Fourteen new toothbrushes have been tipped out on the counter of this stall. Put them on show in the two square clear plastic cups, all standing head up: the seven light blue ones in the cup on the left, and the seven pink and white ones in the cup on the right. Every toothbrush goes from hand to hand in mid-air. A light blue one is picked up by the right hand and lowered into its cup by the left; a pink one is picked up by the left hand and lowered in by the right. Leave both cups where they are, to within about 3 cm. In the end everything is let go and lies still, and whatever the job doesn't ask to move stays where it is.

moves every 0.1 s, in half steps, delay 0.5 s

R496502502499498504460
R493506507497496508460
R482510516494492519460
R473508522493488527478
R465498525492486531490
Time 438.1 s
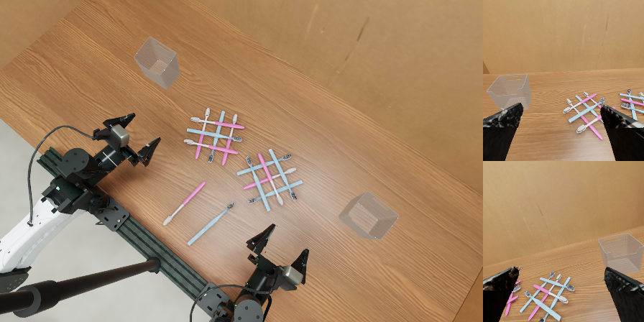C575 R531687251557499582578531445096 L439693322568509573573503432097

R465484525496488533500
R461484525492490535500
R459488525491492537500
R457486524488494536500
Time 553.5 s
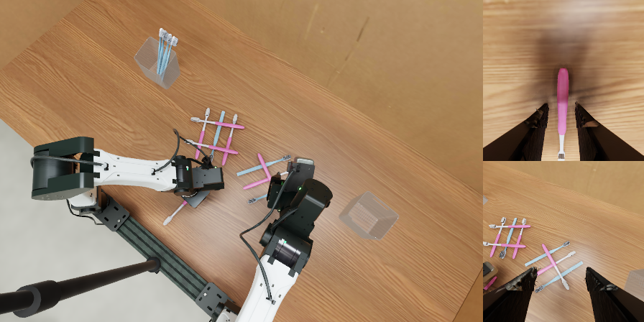C575 R532688288510571570599502484053 L466739284499600499574500433024

R502502500 L508476503501502496490
L521452503503502492490
L521424505498498488490
L536396510497496478490
L542396511497496474490
L540400515487488473490
L531404520475480477490
L534412530465476478490
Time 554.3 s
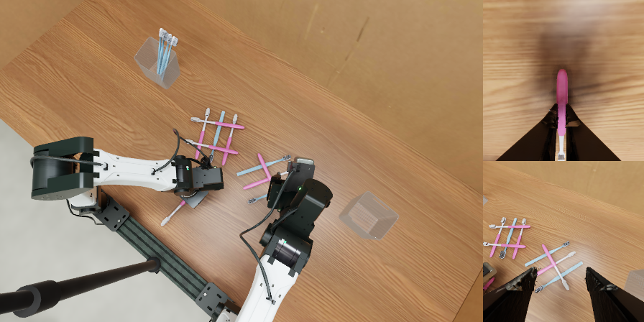C575 R532687288510570570599502484053 L464738284496600499574502433011

L543418535461478479490
L549432540459480479490
L552448544457480481490
R490504501502502500500 L551458550458478483490
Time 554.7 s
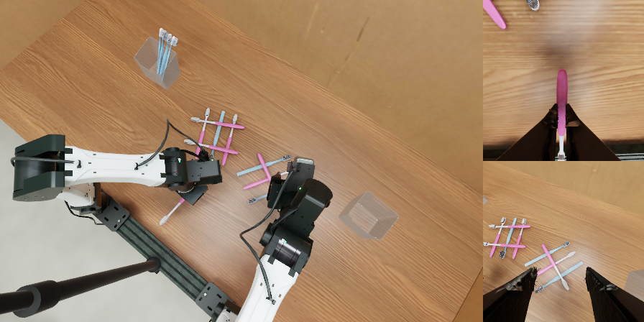C575 R532688288510570570599502484053 L465725285501600495576496436011

R482504502506506501500 L553456556459478479490
R466510498514512502500 L558454559460476475490
R449504498525518503500 L558454561460476475490
R439500494533524504500 L556456561459474475490
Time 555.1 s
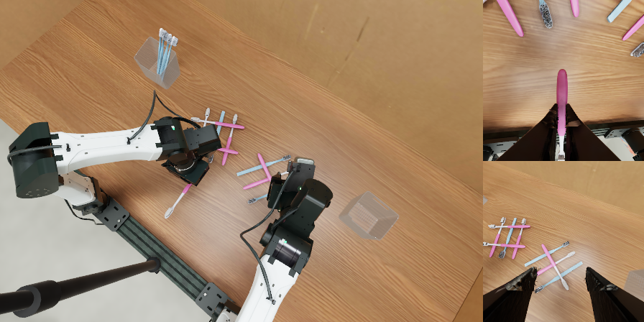C575 R532688288511570570599501484053 L469715293509596475586480454011

R438502492535530506500 L559458565460474475490
R442510487535534508500 L557456567460470475490
R446514487535538508500 L557456567461468477490
R452524486533540508500 L555454568459468477490
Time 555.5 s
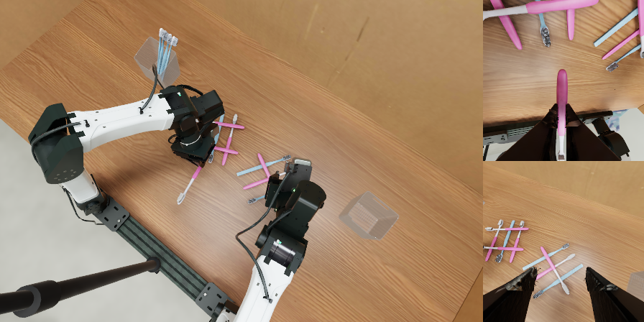C575 R529689289514564575598500481053 L475712303518589457591469474011

R458532487531542508500 L555454570459468477490
R464530486531544506500 L556454572461466477490
R466528486533544504500 L556454572461466477490
R471526492533544504500 L559454569459466477490
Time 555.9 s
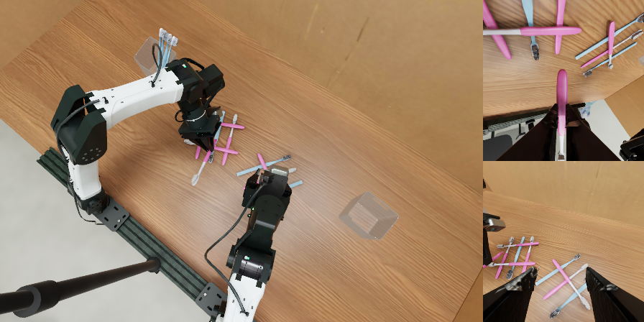C575 R517690290523546586596504472053 L482709313531577444592460496011

R476526499533544502500 L563456567459466477490
R494518515530544500500 L577460547461470479490
R509516525528542498500 L588462527465472478490
R515506520520532499500 L572462513472480483490
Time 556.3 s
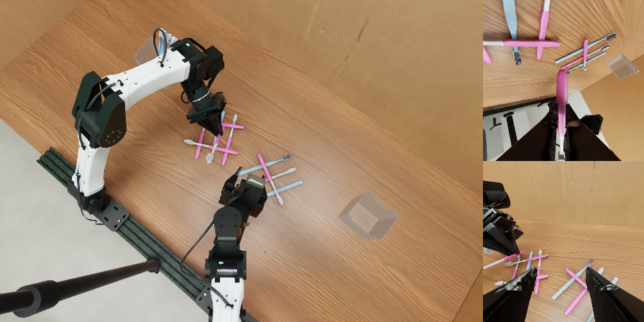C575 R507692291532528590592512463053 L488706322543564437589457517011

R520492534520526497500 L566462481476488489490
R526484545524524499500 L569468457485494492490
R522490544518520498500 L554472453485496496490
R529498551506512499500 L533454456486496500490
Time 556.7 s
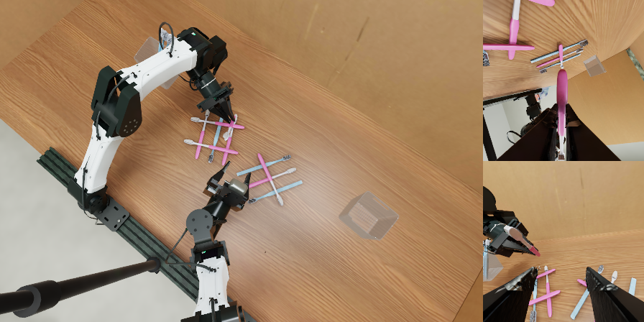C575 R502695296550507586583524450053 L499705332559547435580455540011

R530492565 L523428473495496493490
R523488556 L514422486501496490490
R513490555 L505428495501496490490
R511492557502494502500 L503442494501498490490
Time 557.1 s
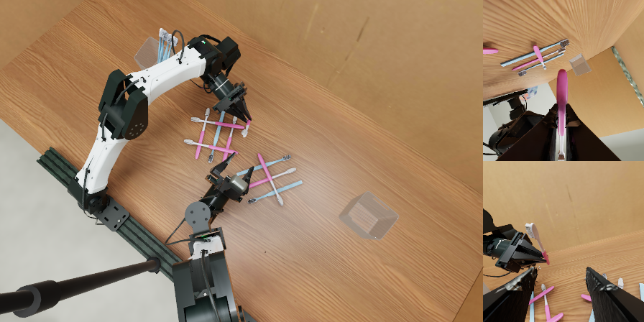C575 R505695302560496580577530444053 L510707328563542434577455545011

R514492559502494502500 L501452496501500490490
R511490555504494501500 L501452496501500490490
R503492542504492503500 L503468496501500492490
R498494531504492503500 L503480496499500494490
